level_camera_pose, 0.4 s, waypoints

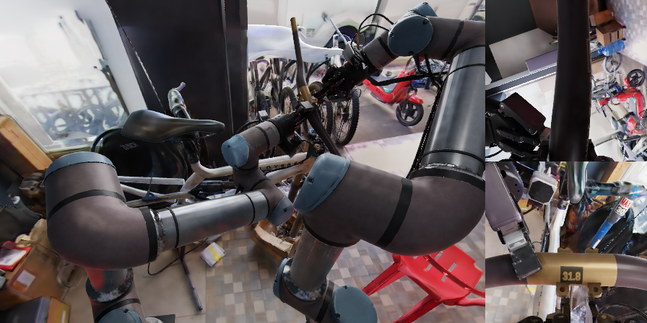R 237 406 673, -62 77 18, -13 -32 94, 19. L 199 419 618, 77 2 63, -25 93 27, 36. Camera 1841, -3 72 69, 100 3 0
R559602418438577518487468594019 L550605404577502563475593527036

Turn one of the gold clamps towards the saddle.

R554594415436575515486469594020 L550605405578502563475593527000
